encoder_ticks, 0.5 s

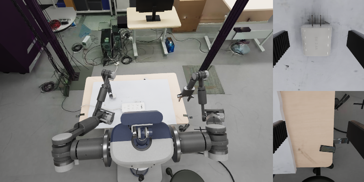R joints -59 63 90 -102 33 135 11, 445 -431 85, -6 0 -100, -5 -100 0, 74. L joints -129 -110 105 -74 6 117 -126, 573 238 52, 1 -1 -100, 97 25 1, 73. Camera -159 29 1236, 54 -3 -84, -6 -100 -1
1380,2765,3067,883,2421,3587,2178,74,581,793,3248,1201,2115,3374,609,73

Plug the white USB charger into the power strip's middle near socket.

1384,2766,3067,885,2421,3589,2178,74,610,841,3315,1210,2047,3331,560,24
